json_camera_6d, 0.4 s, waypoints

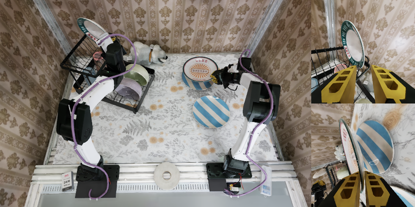R 319 -150 1060, -60 -16 79, 44 75 49, 6. L -215 -289 896, -34 -77 54, 88 -47 -12, 30. Camera 948, -3 -50 -87
{"right": {"position": [0.319, -0.150, 1.060], "rotation": [0.669, -0.640, 0.378, 0.443, 0.751, 0.489], "gripper": 0.006}, "left": {"position": [-0.215, -0.289, 0.896], "rotation": [-0.347, -0.431, -0.833, 0.875, -0.468, -0.123], "gripper": 0.030}}

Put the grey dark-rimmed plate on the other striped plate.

{"right": {"position": [0.316, -0.142, 1.084], "rotation": [0.662, -0.648, 0.377, 0.444, 0.744, 0.500], "gripper": 0.000}, "left": {"position": [-0.220, -0.307, 0.910], "rotation": [-0.340, -0.448, -0.827, 0.845, -0.531, -0.060], "gripper": 0.029}}
